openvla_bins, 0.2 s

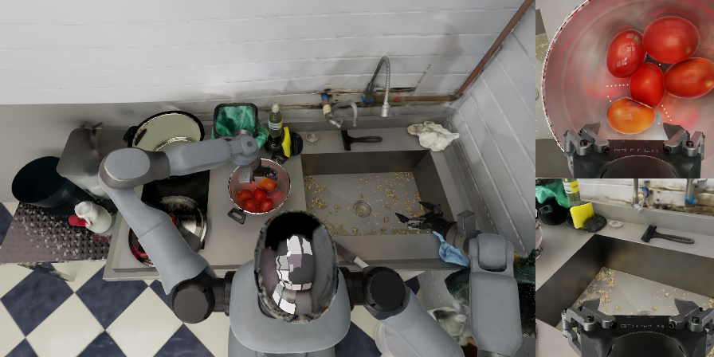R 492 102 1063, -35 -33 88, 90 -36 23, 102. L -11 10 1209, 25 35 90, -96 -2 27, 89. Camera 1150, -1 -49 -87

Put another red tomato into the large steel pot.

128 128 128 128 128 128 255 128 128 128 128 128 128 222
